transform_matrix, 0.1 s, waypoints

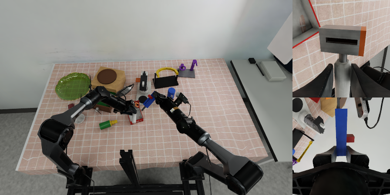R 300 -126 282, 86 45 -23, -7 57 82, 20. L 272 1 163, -10 -69 -72, -6 -72 69, 21. Camera -158 -44 950, 55 -3 -83, -6 -100 0
right matrix: -0.500 -0.071 0.863 0.300 0.693 0.565 0.448 -0.126 -0.520 0.822 -0.234 0.282; gripper: 0.020
left matrix: 0.993 -0.057 -0.103 0.272 -0.113 -0.717 -0.688 0.001 -0.035 0.695 -0.718 0.163; gripper: 0.021

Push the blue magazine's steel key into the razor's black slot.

right matrix: -0.272 -0.016 0.962 0.350 0.673 0.711 0.203 -0.130 -0.688 0.703 -0.183 0.257; gripper: 0.008
left matrix: 0.971 0.221 -0.092 0.284 0.072 -0.636 -0.768 -0.032 -0.229 0.739 -0.634 0.132; gripper: 0.009
